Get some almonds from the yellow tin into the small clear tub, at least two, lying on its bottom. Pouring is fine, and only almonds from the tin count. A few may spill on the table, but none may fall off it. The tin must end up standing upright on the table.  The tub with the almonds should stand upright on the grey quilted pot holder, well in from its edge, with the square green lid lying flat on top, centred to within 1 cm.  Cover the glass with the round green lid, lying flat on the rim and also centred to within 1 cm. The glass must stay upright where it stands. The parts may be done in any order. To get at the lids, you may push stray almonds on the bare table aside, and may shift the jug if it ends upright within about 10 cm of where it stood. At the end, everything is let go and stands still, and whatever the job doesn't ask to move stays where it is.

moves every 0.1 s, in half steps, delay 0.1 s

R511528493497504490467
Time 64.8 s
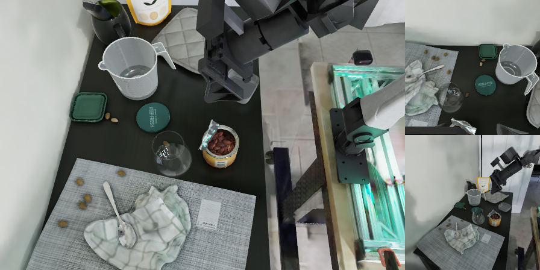C563 R501615335426567506506498600073

R522556484496508482467
R532582479495514473480
R531580483495512473500
R539594486494516468482
R541602486493518464477
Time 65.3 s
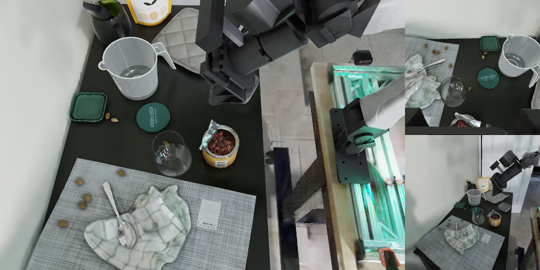C563 R504620332430571507509500600027

R549622481493518458493
R541602486495514465509
R541600486495516465500
R538600488495516465500
R541608485495516460500
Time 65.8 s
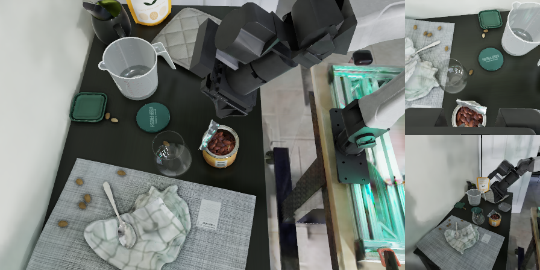C563 R508634329442581508516502599019

R541596491496514463500
R534582493496514467500
R527572496497512472500
R525572496499512472500
R524566498498510474500
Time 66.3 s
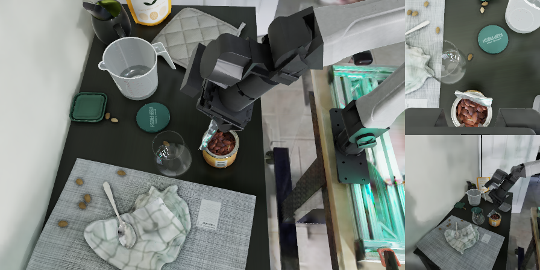C563 R510644327455589509523502597019

R524560498500508477500
R524554498499506478500
R524552498499506478500
R522550499499506478500
R522550499499508478500
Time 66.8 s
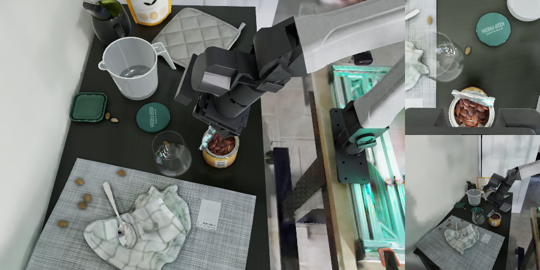C563 R510649327461591509525501597019

R520542498500506483500
R520532498498506487500
R519526500499504489500
R519526500499504489500
R520526498499504489500
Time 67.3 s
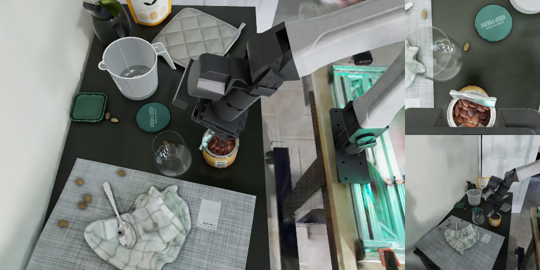C563 R510652327464593509527501596019

R520526498499504489500
R519526500499502489500
R517522500501502490500
R513514500500500494500
R506506500
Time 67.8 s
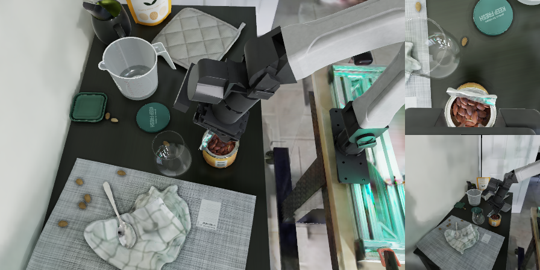C563 R512655327468594509528500596019

R504502499
hold
hold
R496516499499498496500
R492528499498498493500
R490536499497498490500
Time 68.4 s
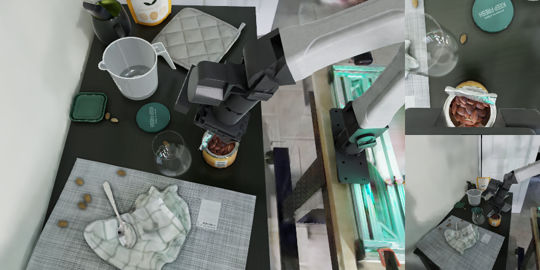C563 R513656327470595510528499596019

R485530499498496495500
R482520498496496499500
R482514498
R482512498496496501500
R482512498497496501500
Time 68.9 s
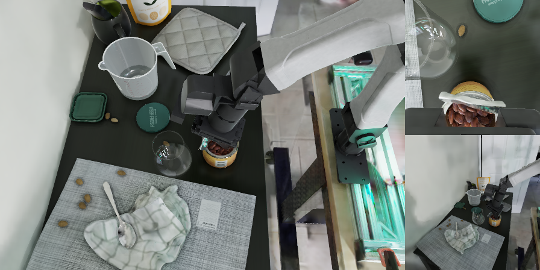C563 R513663326476597509528498596019

R481512500498496499500
R479510499
R479508499
R481508500
R481508500
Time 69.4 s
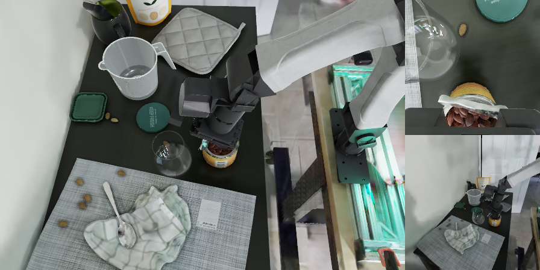C563 R512664326477597509527497596019

R484508499
R484508499
R484508499
R484508499
R484508499
R484508499
R484508499
R484508499
R484508499
R484508499
R484508499497498501495
R484508499497498501495
R484508499496498501491
R484508497496498501493
R484508497496498501494
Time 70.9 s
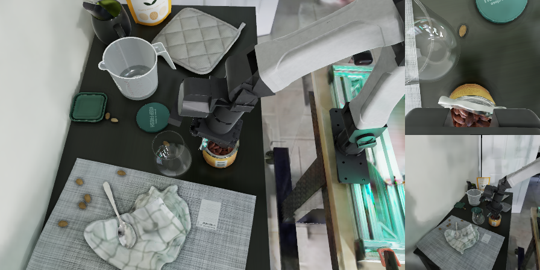C563 R512664327477597509526497596009

R486508497496498501495
R486508497496498501495
R486508497496498501495
R482494498496498507505
R480482497496498511500
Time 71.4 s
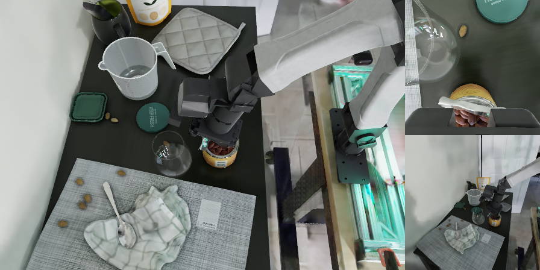C563 R512664327477597509526497596008

R473452497495498521500
R467422497495498534500
R467426497495498532500
R473444499495498526500
R478470501497498514500
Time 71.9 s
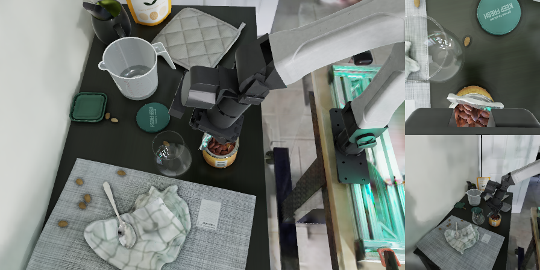C563 R510657326468594508526501596008

R483478500498498512500
R482478502498498512500
R482480502498498512500
R487480502499498510500
R489484501500498506500
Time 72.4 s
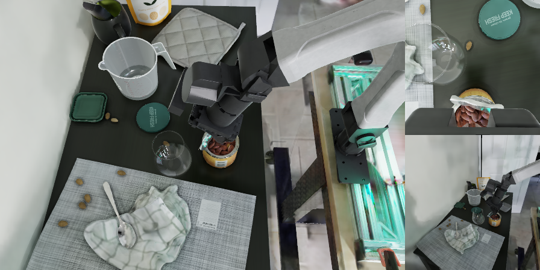C563 R509656326465594507526502597008

R493490502
R493494502
R494494500
R494494500
R494494500
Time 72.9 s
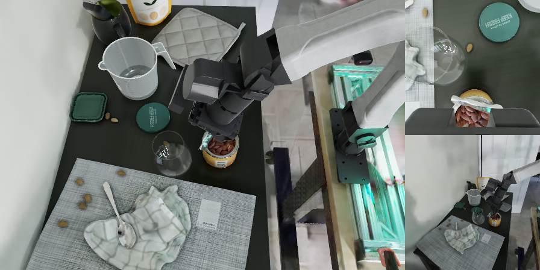C563 R508655326464593507525503597008

R494494500
R496496501
R498498499
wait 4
R500498500
R501494503
R513480517
R526466534499502496500
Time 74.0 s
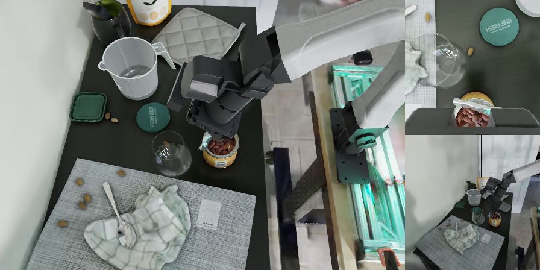C563 R508653327463593507525503597008

R538464555
R537466565501500498500
R542474567
R542494567500494494500
R538510568500492494500
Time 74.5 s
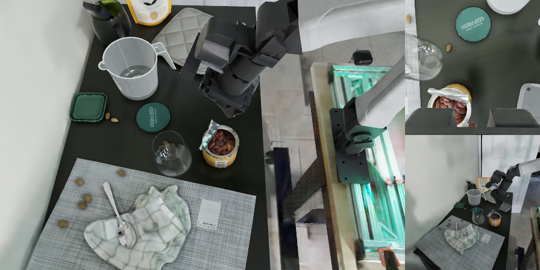C563 R515646341464593509530503595008

R540524569501492490500
R543542565499490489500
R544556562498490487500
R544568557498490487500
R541578554496492486500
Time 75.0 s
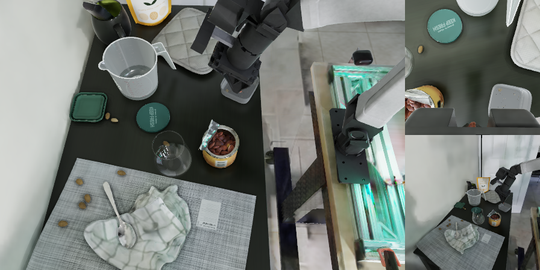C563 R519648357464593511530500595008

R541588552495492484500
R545592549493492483500
R543588540493492483500
R538582530493492485500
R536574519492492487500
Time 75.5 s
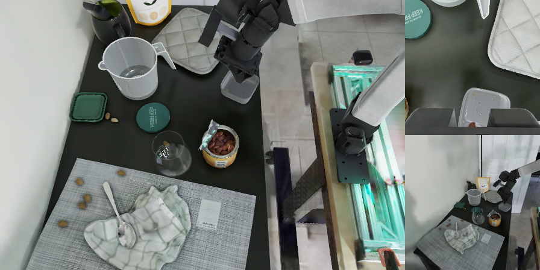C563 R523659371466593512530498595008

R534566512492494487500
R532560505492494487500
R530556500491496489500
R528552493491496489500
R529550489491498489500
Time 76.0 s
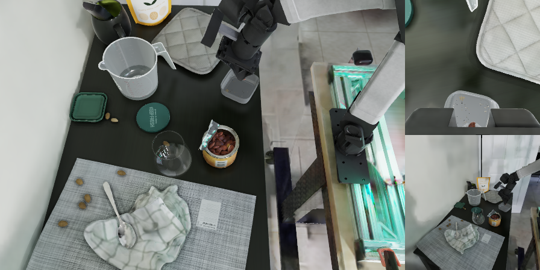C563 R524664376467594512528498596008

R527552488491498489500
R529552489489498488500
R531554490490500486500
R529552489489500488500
R527546484491498489500
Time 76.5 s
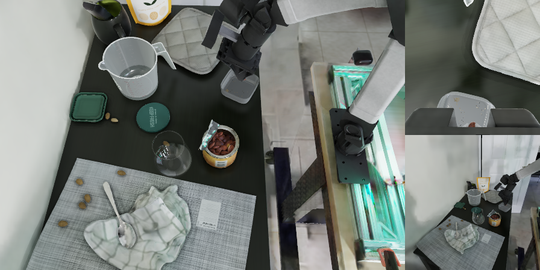C563 R524667378467594512528498596008

R527542482491498489500
R526538479491498489500
R526538479491500489500
R526538479491500489500
R526538479491500489500
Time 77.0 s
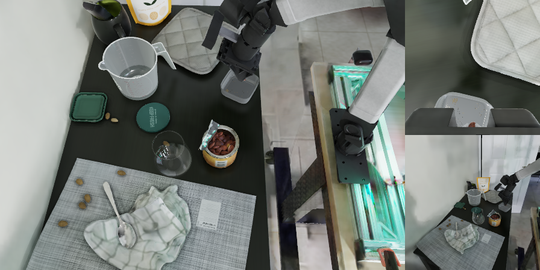C563 R525668378468594511527498596008

R521530482492500491500
R511516491495500496500
R503504497
hold
hold
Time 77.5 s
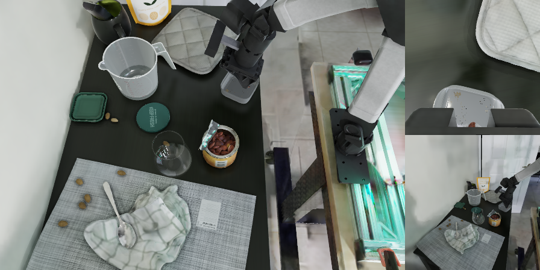C563 R528672375472596508527500596008

R500500500500500500514
R500500500500500500511
R500500500500500500507
hold
hold
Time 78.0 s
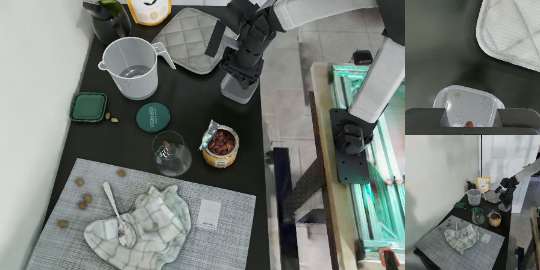C563 R528672375472596508527500596017

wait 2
R493474508506500506500
R485448514514500515500
R485448512512500515500
R486452510511500512500
R483454482505500504500
R477446456503500499500
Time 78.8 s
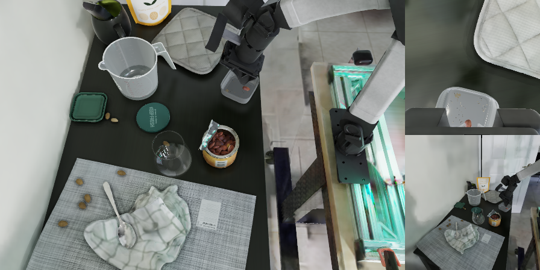C563 R527668376468594510527499596017

R468432440503500497500
R455422440504502499500
R454420444506506500500
R457432439505508498500
R462444432504508495500
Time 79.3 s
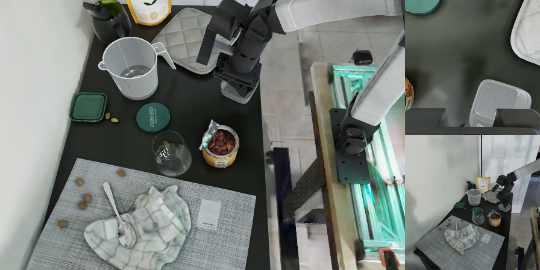C563 R524661360478597504522501598017

R465452431502508494500
R466460427503510497500
R466468425503510497500
R470474422501510496500
R475478449503510499500
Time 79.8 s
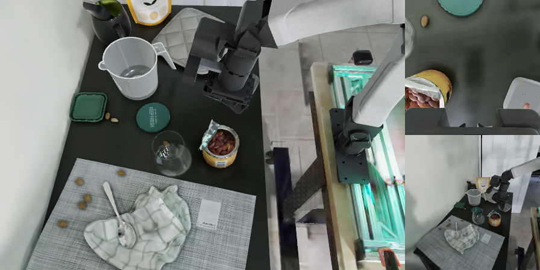C563 R520656343484599502520501598017

R474480457503512499500
R476480458504510499500
R475480456504508501500
R476480458504506501500
R479480468504508501500
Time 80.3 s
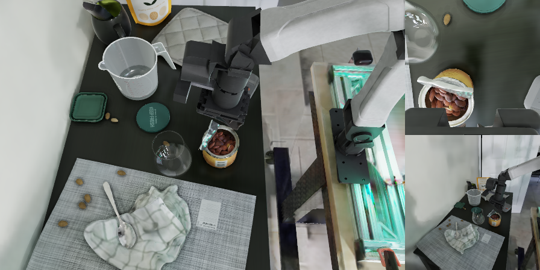C563 R518655334487599502522501598017

R479480474503506503500
R482482477503506503500
R482482483503504503500
R482484483
R482484483
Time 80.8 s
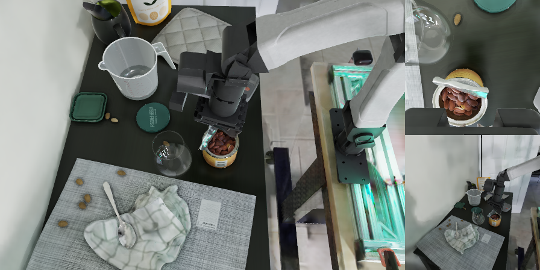C563 R517655330488599502523501597017

R481484481504504501500
R484484486
R484484490
R486484493
R485484495
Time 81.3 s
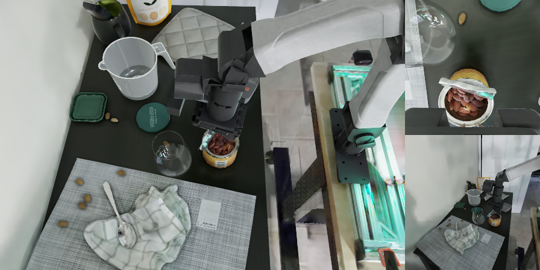C563 R516655328489599502524501597017

R487484495
R486484497
R486484497
R488486498
R494492498
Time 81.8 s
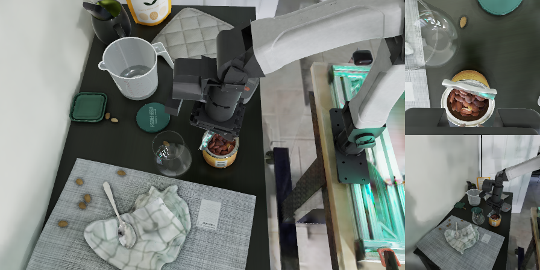C563 R514654327488599503525500597017

hold
hold
hold
hold
R492508499501496511500
R485518499503494522500
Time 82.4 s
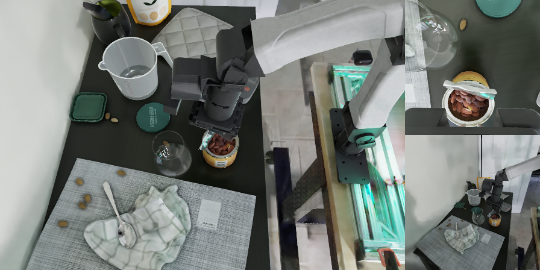C563 R514653327487599504525499597017

R487526502505490529500
R505526504507490528500
R502522505509488530500
R502520505509488529500
R511514506509490518500
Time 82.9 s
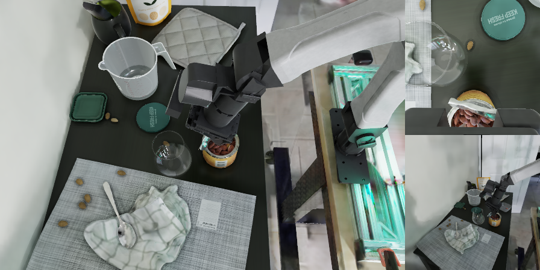C563 R507659327463593506521502598017

R517518506506492506500
R513518505505494504500
R511518504
R516520503
R516522503
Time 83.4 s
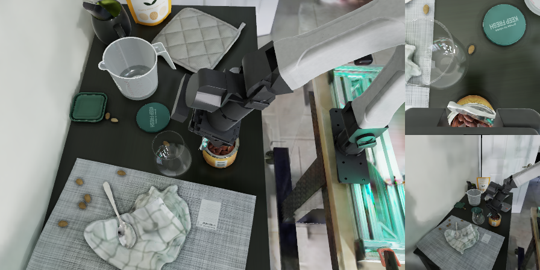C563 R507661327460591507520501598017

R516526503
R516524503
R518520504
R518518502
R518518504
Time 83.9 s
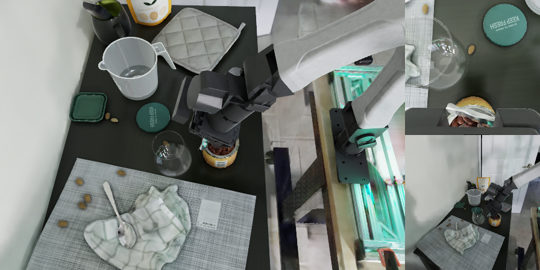C563 R507662327459591508520501598017

R518518504
R518518504
R514512503
R514510503
R514510503
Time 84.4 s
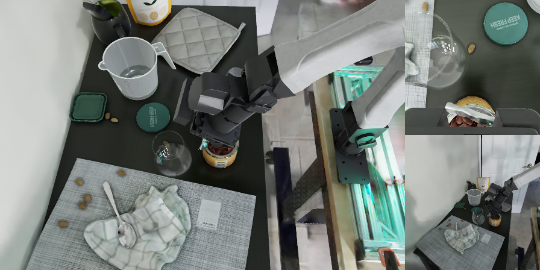C563 R508663327458590508518500598017

R513510500
R513508500
R511508499
R510508501
R510508501
R510508501
R510508501
R508508501
R508508501
R508508501
R508508501
R508508501
R509508499
R509508499499502496495
R508508501499502496495
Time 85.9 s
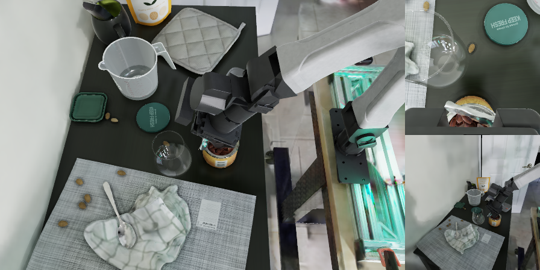C563 R508663327457590508517500598016

R508508501499502496492
R508508496498500495495
R508508496498500495495
R508508496498500495495
R508508496498500495495
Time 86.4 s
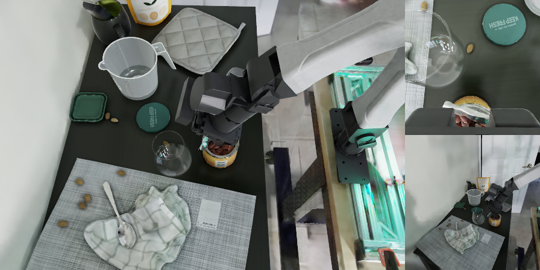C563 R508663328458590509518499598009

R508508496498502495495
R503494497497502501505
R499482497498500506500
R491452497496500518500
R484420497496500530500
R476424496496500530500
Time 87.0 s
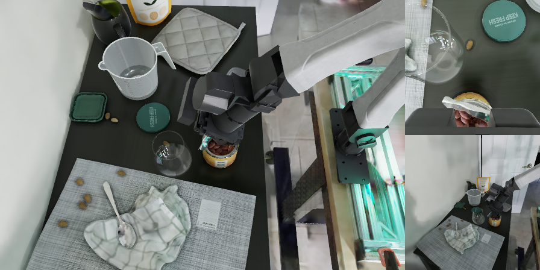C563 R511663328458591508517499598009

R465430497497500528500
R467446497497500522500
R467454497497500520500
R467454497498500518500
R469454498500502519500
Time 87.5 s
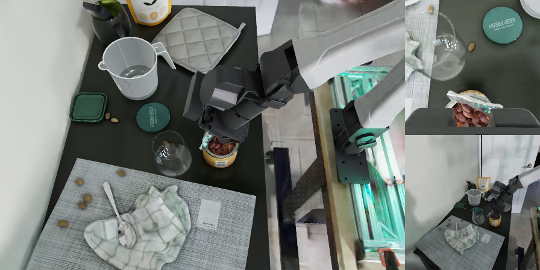C563 R511659327454589507517501599009

R469456498500502519500
R471460498499502516500
R473470499500502513500
R479482499499502508500
R490492499
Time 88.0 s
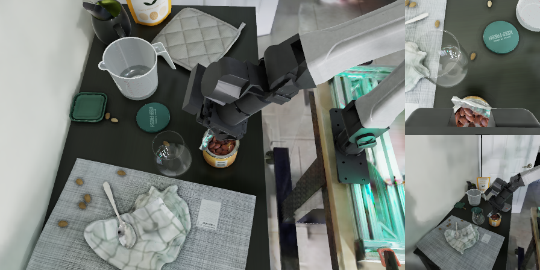C563 R508655327448585507517503599009

hold
hold
hold
R499496504
R501492504
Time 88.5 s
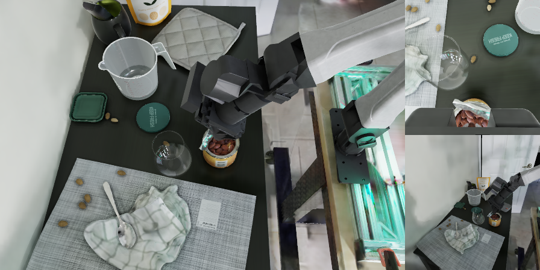C563 R507654327447585507518503598009

R516476522499506496500
R533462539499512491500
R543462561498514493500
R542468569499514496500
R548480569499510491500
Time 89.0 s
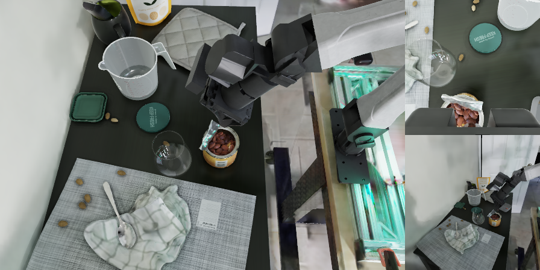C563 R511648334450586511526503596009

R538494545499502491500
R533504547498500493500
R536512555499500491500
R546518571498504489500
R539520547498500489500
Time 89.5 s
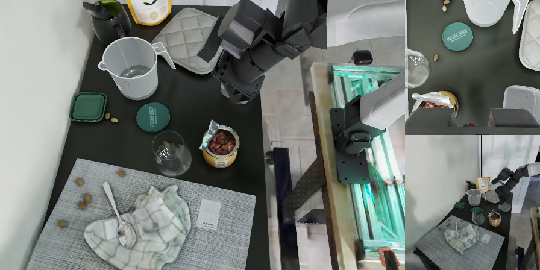C563 R517646348454587515536503593009

R536534542498498489500
R535548546496498486500
R541562560495502484500
R538564538493498483500
R535580529492498480500
